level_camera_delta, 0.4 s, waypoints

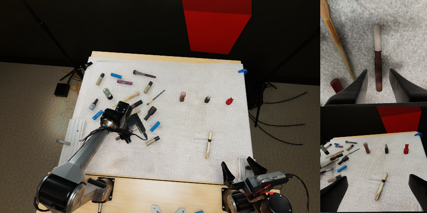R 284 673 33, -22 42 88, 97 16 17, 100. L -162 865 187, 0 100 0, 49 0 -87, 35. Camera 904, 1 94 35, 100 -1 0

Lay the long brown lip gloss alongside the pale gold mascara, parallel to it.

L500532498500500501499
